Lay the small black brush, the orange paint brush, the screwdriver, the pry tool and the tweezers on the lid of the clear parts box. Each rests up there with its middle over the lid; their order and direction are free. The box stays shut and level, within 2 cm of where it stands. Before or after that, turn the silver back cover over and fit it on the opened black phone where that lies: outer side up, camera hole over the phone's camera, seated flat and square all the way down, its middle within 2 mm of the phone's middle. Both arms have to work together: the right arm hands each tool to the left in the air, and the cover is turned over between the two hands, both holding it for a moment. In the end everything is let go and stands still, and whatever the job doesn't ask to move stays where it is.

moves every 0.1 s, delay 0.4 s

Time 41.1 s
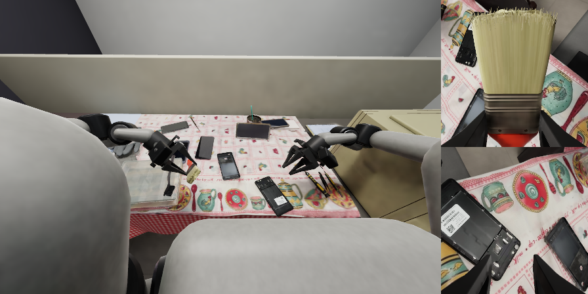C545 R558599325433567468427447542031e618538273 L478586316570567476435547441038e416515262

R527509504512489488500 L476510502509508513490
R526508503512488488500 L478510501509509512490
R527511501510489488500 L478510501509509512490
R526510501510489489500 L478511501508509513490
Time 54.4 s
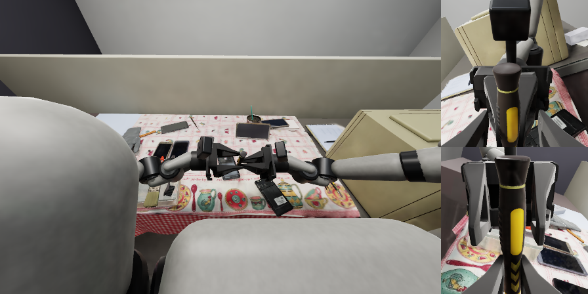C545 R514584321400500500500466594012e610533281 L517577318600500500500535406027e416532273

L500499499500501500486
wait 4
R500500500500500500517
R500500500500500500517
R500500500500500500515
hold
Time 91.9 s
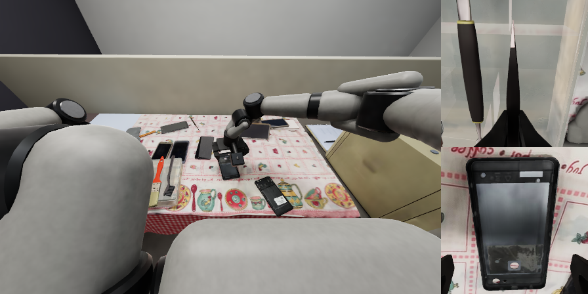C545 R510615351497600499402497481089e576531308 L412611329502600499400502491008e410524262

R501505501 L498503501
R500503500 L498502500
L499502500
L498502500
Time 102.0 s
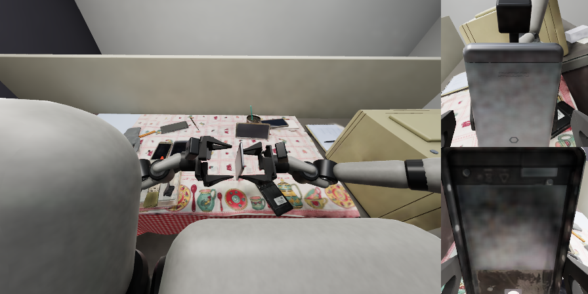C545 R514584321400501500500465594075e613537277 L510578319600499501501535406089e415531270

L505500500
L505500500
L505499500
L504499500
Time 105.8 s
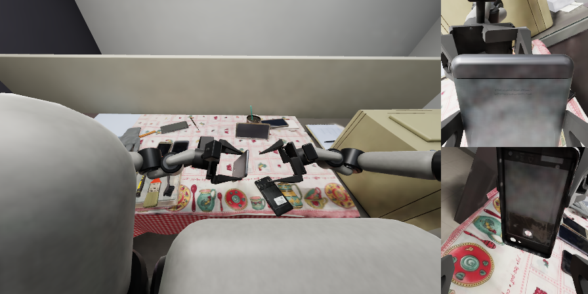C545 R537589321405522480471453584089e615532275 L518584318597523493484541410075e417529273

R524510502511487488500 L515511495507508516490
R525510502510486487500 L515512495507508517490
R525510503510487487500 L515511495507509516490
R525510504510487488500e501503503 L514511496507509516490
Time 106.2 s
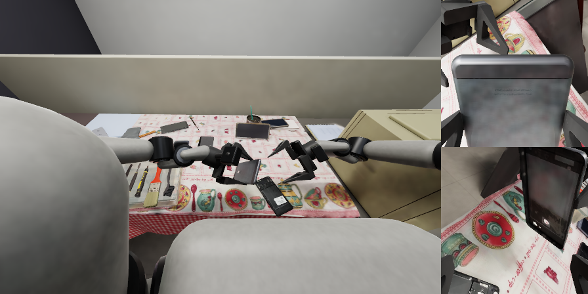C545 R546593322414540468450449570089e614531276 L524589316588545487465544417075e419526277

R525510503510487488500e502504502 L514512496507508516490
R526512502509488488500 L515512495508508516490
R527514499509487487500 L515512495508508516490
R527512502510487487500 L515511495507509516490
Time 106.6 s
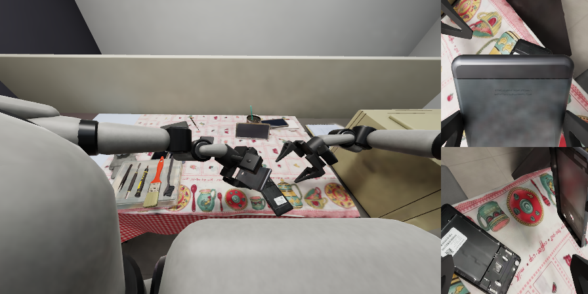C545 R556597323429559461430450551089e613530279 L529595315573566484447540425075e424524283

R525509504510488488500 L514511496507509516490
R526510503509488488500 L514512497507508517490
R526510502509488488500 L513513499507507517490
R525511501509488488500 L514512500508508517490
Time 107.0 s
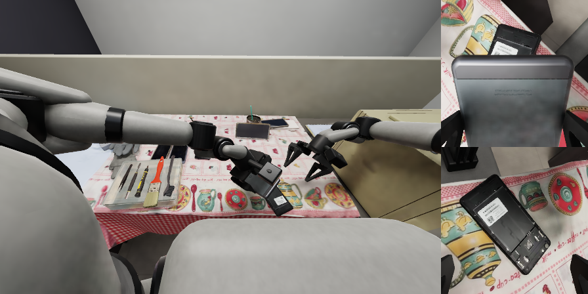C545 R566601323447574459415457531089e613531279 L535600313555582485432533435075e432522291

R520508501507490491500 L513513499508508517490
R518507500505494493500 L514513498508508516490
R511505499502497495500 L512515499507507514490
R505503499 L510516500505505512490
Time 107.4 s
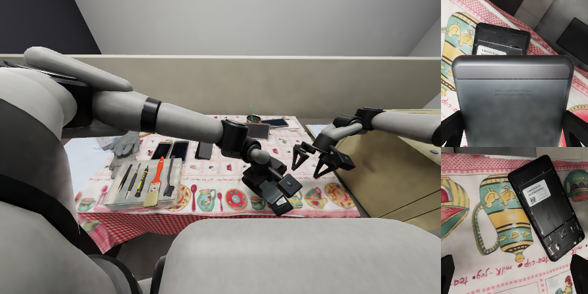C545 R575604325467587463406468510089e613531280 L540605311532594488419521446075e445521300

R503501500 L507514501504504510490
R504502499 L504508501503503506490
R504502499 L502507501502501503490
R504502499 L499509504
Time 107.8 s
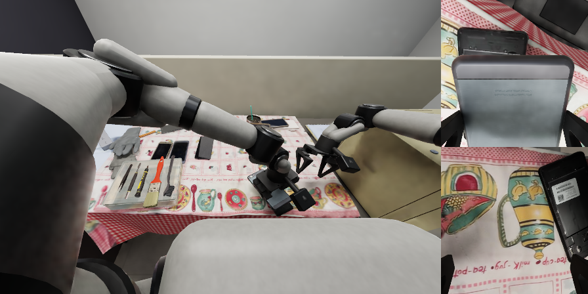C545 R580605325475591466403474501089e614532279 L545611310511599495411508456075e460520306

R503502499 L499509504501500502490
L500507503
L501505502501500502490
L500506502
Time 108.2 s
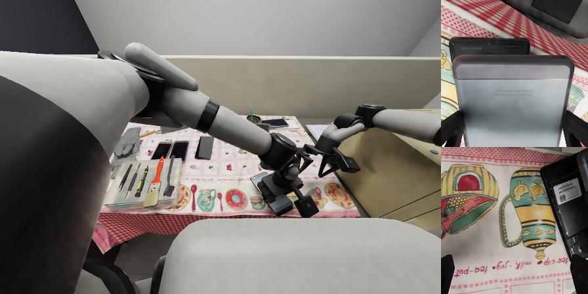C545 R580606325476591466403475500089e614532279 L547615310504600498409503459075e467521308

L500506502
L499506503501500501490
L499504503
L499502503
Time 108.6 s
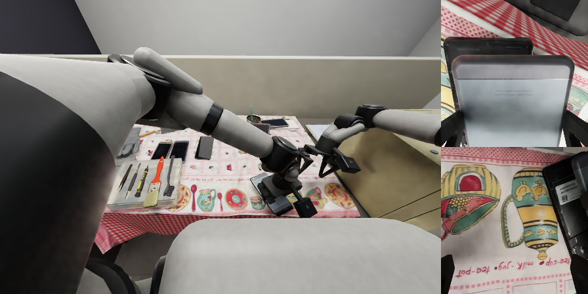C545 R580606325477591466403475501089e614532279 L548618310502600498408501460075e469522309

L499501503
L499501503
L499501503
L499500504
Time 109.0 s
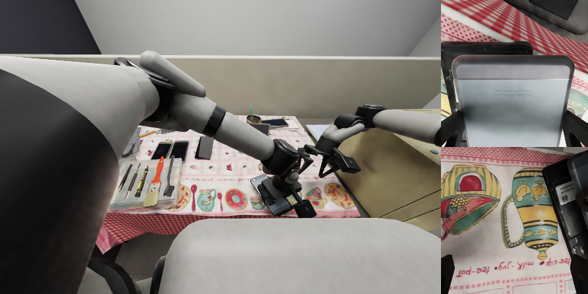C545 R580606325477591466403475500089e614532279 L548619310501600499408500460075e470523309

L499500503
hold
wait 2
L506500501
L511500501500501501490
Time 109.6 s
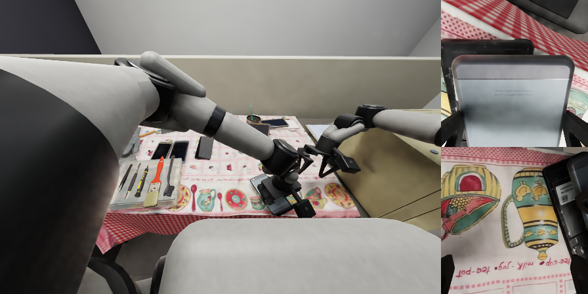C545 R580606325477591466403475500089e614532279 L547619310501600499408501460075e471523309

L511500499
L511500498
L509502500500501499490
L508502500
L507501499
L505502498
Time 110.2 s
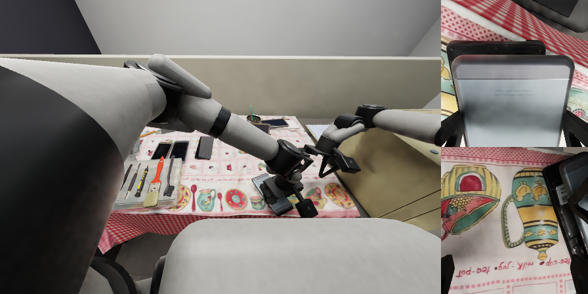C545 R580606325477591466403475500089e614532279 L550620311500600500408500460075e473524310

L504504498
L503504499
L501504499
L500503499
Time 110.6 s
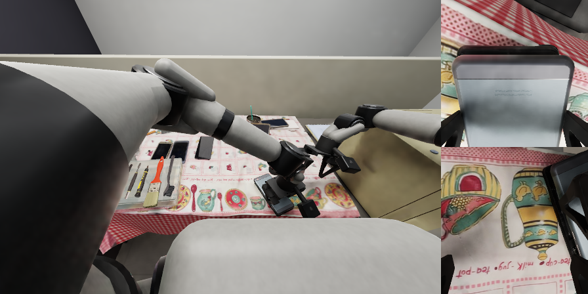C545 R580606325477591466403475500089e614532279 L552622311500600500408500461075e475526310

hold
L502500499
L502500498
L502500498
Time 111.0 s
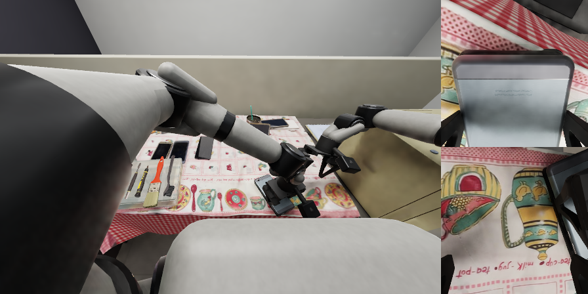C545 R580606325477591466403475500089e614532279 L552623311500600500408500461075e475527310

hold
hold
hold
L500502500500501500490
L501504500
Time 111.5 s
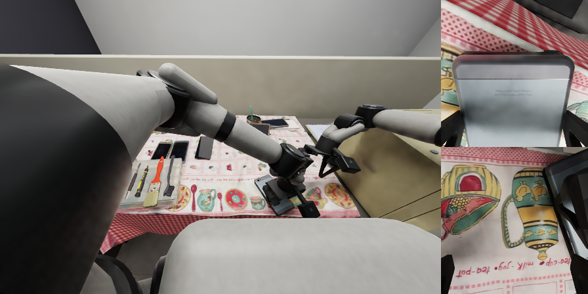C545 R580606325477591466403475500089e614532279 L553623311500600500408500461075e476527310

L501504500
L501504500
L500505500
L500505501
L500502500
L500501500
L500501500
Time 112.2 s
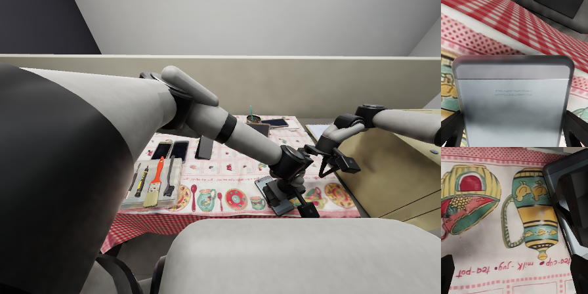C545 R580606325477591466403475500089e614532279 L553625311500600500408500462075e476528311

hold
L500501500500500500516
L500501500500500500516
L500500500500500500515
L500499501
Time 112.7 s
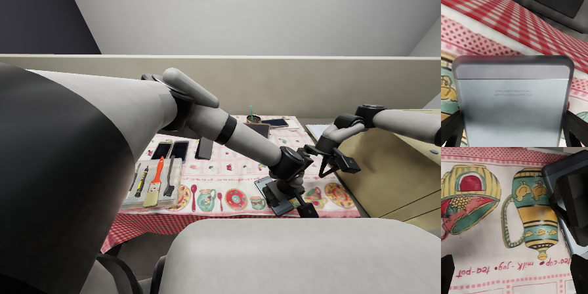C545 R580606325477591466403475500089e614532279 L553626311500600500408500462075e476529311

hold
hold
hold
L499488501
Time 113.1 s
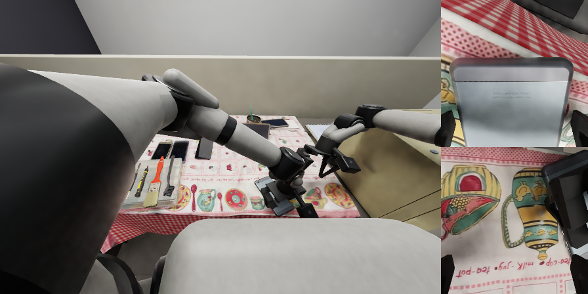C545 R580606325477591466403475500089e614532279 L553626311500600500408500462089e476529311

L498476501
L491464502
L480461502
L477469503
L481475504
L489487500
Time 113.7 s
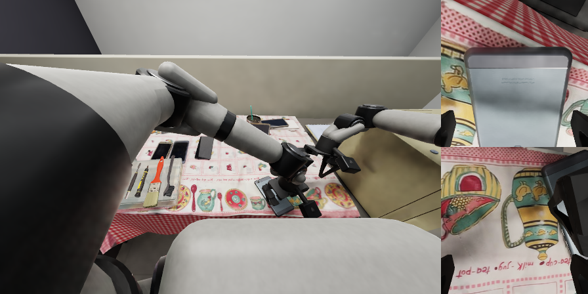C545 R580606325477591466403475500089e614532279 L553620311502600501407502463089e474525310

L495495498
L498499497
L498499496
L498499496
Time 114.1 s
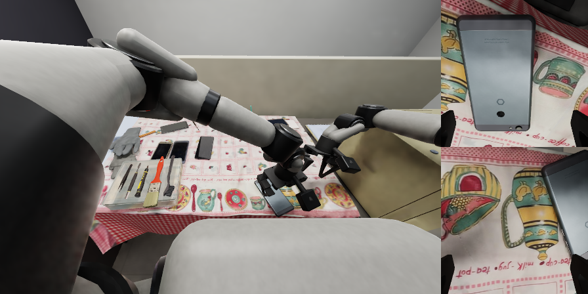C545 R580606325477591466403475500089e614532279 L547609313501600501407502462089e467517307

L499499498
hold
hold
hold
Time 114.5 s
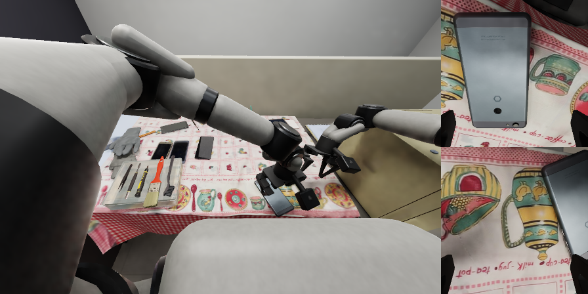C545 R580606325477591466403475500089e614532279 L546609313501600501407501462089e466516307

hold
hold
hold
hold
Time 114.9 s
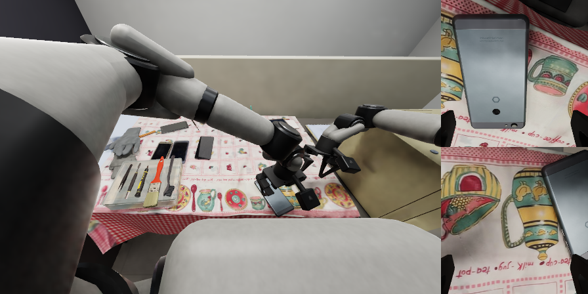C545 R580606325477591466403475500089e614532279 L546608313501600500408501462089e466516307

hold
hold
hold
hold
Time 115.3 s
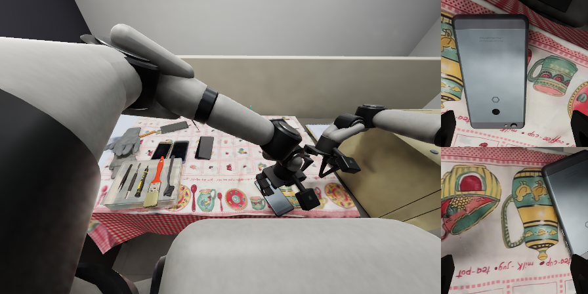C545 R580606325477591466403475500089e614532279 L546608313501600500408501462089e466516307

hold
hold
hold
hold
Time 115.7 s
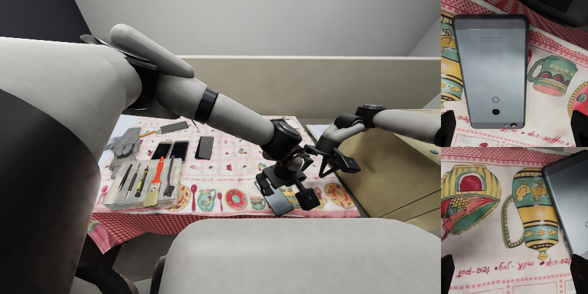C545 R580606325477591466403475500089e614532279 L546608313501600500408501462089e466516307

done
